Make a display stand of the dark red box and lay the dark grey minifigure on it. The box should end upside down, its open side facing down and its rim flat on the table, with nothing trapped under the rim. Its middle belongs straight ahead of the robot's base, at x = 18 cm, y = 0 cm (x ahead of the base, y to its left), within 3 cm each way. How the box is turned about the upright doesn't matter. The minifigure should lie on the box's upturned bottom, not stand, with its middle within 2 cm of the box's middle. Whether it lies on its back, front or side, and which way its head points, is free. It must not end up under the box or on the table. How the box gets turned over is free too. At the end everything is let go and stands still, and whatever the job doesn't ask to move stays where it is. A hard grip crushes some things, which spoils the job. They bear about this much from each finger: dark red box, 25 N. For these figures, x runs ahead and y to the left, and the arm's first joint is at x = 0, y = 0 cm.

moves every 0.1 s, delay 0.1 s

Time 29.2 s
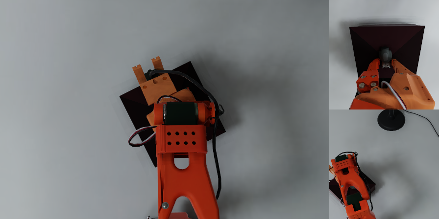C588 R511640251499600501410500456031

R502500499
hold
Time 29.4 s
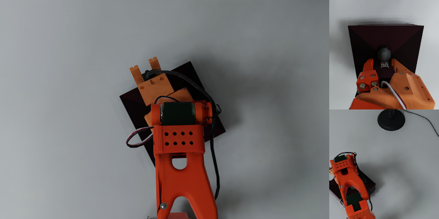C588 R511640251499600501410499456032

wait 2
R500490500
R499481499500499500500
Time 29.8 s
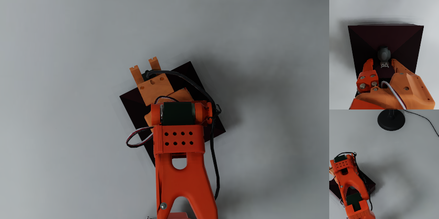C588 R511640249499600497410498456033

R496477500503497500500
R493475502506496500500
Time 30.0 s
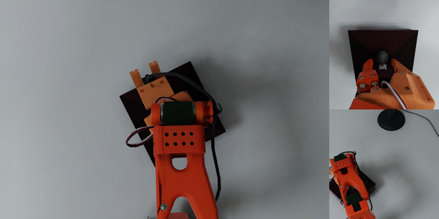C588 R511636248499600497410498456033

R484477500512491501500
R476478498517486502500
